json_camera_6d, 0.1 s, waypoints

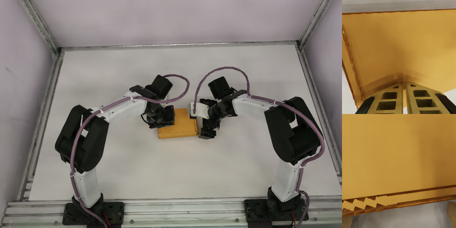R 114 31 1030, -48 33 81, 3 -92 39, 93. L -8 38 997, 37 38 85, 93 -23 -30, 0. Camera 943, -3 -48 -87
{"right": {"position": [0.114, 0.031, 1.030], "rotation": [-0.875, -0.217, -0.432, 0.033, -0.919, 0.394], "gripper": 0.093}, "left": {"position": [-0.008, 0.038, 0.997], "rotation": [-0.079, -0.896, 0.438, 0.927, -0.227, -0.297], "gripper": 0.000}}

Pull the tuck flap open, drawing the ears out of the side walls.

{"right": {"position": [0.110, 0.031, 1.031], "rotation": [-0.880, -0.214, -0.425, 0.033, -0.919, 0.393], "gripper": 0.093}, "left": {"position": [-0.005, 0.045, 0.998], "rotation": [-0.059, -0.882, 0.468, 0.927, -0.222, -0.302], "gripper": 0.000}}
